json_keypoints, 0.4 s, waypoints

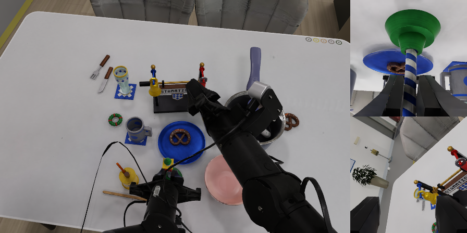R 396 -49 293, 84 49 -24, 7 -54 -84, 50. L 304 6 75, 71 3 -70, -5 100 -1, 11. Camera 116 -37 698, 49 7 -87, 14 -99 0
{"right": {"points": [295.4, -107.1, 322.0, 393.5, -29.6, 322.4, 398.7, -67.9, 263.4]}, "left": {"points": [217.9, 2.2, 159.1, 302.9, 21.2, 75.1, 304.5, -9.7, 75.5]}}

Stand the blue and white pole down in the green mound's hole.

{"right": {"points": [295.5, -107.0, 321.9, 393.9, -29.9, 322.4, 398.8, -67.8, 263.3]}, "left": {"points": [225.3, 1.6, 156.8, 306.4, 15.4, 68.9, 307.4, -4.6, 69.0]}}
